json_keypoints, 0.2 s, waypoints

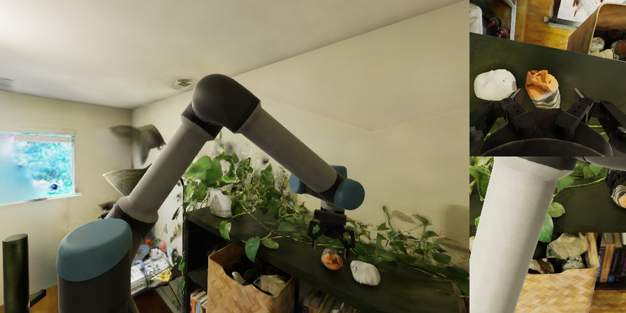R 621 -251 58, 0 0 -100, -18 98 0, 85. Camera -78 -440 413, 73 69 -5, 69 -72 3
{"arm": {"points": [621.2, -251.2, 178.0, 630.2, -302.4, 57.9, 611.7, -199.4, 58.1]}}

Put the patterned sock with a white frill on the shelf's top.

{"arm": {"points": [586.4, -226.0, 240.3, 602.3, -282.7, 123.3, 574.2, -181.7, 117.6]}}
